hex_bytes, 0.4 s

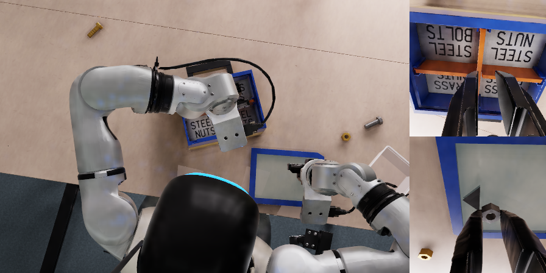R 213 900 87, 1 99 12, -100 0 6, 17. L 27 828 201, 3 100 2, -95 4 -30, 16. Camera 920, 0 98 18, 100 0 0

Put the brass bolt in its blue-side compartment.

7209976477C57F7726FFF7198C878C9698254A5CCD
